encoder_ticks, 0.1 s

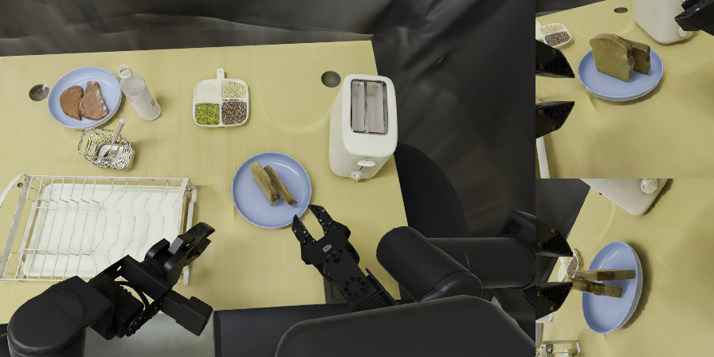R joints -36 -40 70 -145 86 -46 93, 298 -12 180, 70 21 -69, -49 83 -25, 30. L joints -3 105 -55 -156 -24 30 -6, 276 198 156, 52 -42 -74, -62 41 -67, 29. Camera 154 73 844, 33 -2 -94, -6 -100 0
1638,1591,2842,399,3022,1530,3105,30,2017,3239,1428,277,1774,2384,1979,29

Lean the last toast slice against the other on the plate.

done
